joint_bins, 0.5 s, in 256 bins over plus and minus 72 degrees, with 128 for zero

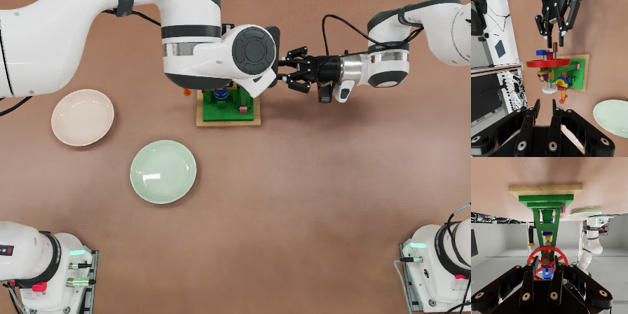R joints 8 32 11 -123 105 102 22, 486 -96 181, 1 100 1, -100 1 0, 41. L joints -5 22 -61 -105 58 109 3, 445 47 305, 54 17 -82, -84 6 -54, 32. Camera -66 13 1039, 33 1 -94, -2 -100 -2

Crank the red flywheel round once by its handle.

128 128 128 128 128 128 128 116 128 128 128 128 128 128 128 91
